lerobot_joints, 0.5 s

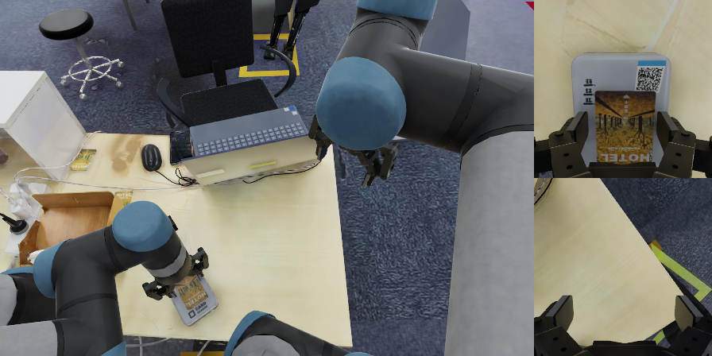R joints -204 -116 115 -89 -90 17, 336 -253 314, 1 0 -100, -65 -76 0, 85. L joints -247 -106 153 -138 -90 -103, 220 71 46, 0 -1 -100, 58 -81 1, 57. Camera 2 -115 742, 59 0 -81, -1 -100 -1
{"right_j1.pos": -204.3, "right_j2.pos": -115.9, "right_j3.pos": 115.1, "right_j4.pos": -89.4, "right_j5.pos": -89.9, "right_j6.pos": 16.6, "right_grip.pos": 100, "left_j1.pos": -247.0, "left_j2.pos": -106.2, "left_j3.pos": 153.4, "left_j4.pos": -137.7, "left_j5.pos": -90.3, "left_j6.pos": -102.6, "left_grip.pos": 67}

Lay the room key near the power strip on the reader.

{"right_j1.pos": -204.3, "right_j2.pos": -115.9, "right_j3.pos": 115.1, "right_j4.pos": -89.4, "right_j5.pos": -89.9, "right_j6.pos": 16.6, "right_grip.pos": 100, "left_j1.pos": -247.0, "left_j2.pos": -105.3, "left_j3.pos": 153.9, "left_j4.pos": -139.0, "left_j5.pos": -90.3, "left_j6.pos": -102.7, "left_grip.pos": 67}
